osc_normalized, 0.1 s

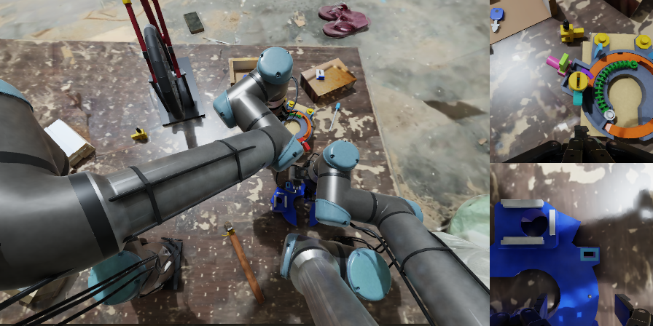R 264 -228 43, 0 0 -100, 100 -8 0, 77. L 487 -93 160, 20 -10 -97, -41 -91 1, 0. Camera 82 12 780, 36 -3 -93, -1 -100 2

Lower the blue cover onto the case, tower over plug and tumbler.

[-0.001, 0.000, -0.024, 0.000, 0.000, 0.000, -0.75, 0.000, 0.000, 0.000, 0.000, 0.000, 0.000, 0.99]
